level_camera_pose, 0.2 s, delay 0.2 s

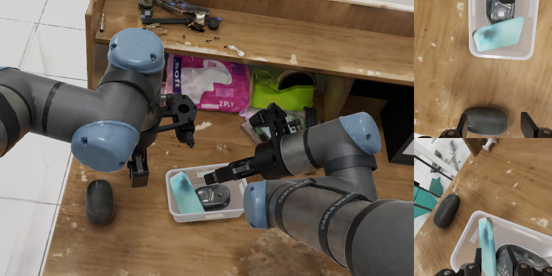R 128 861 508, -72 70 7, 61 57 55, 30. L -30 812 487, 0 100 0, 22 0 -98, 62. Camera 952, 11 82 57, 99 -13 0
R532715377428570507561557555030 L493703372500600500522500402062

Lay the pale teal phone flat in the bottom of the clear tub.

R526719377429570508561557555030 L493703372500600500522500403062
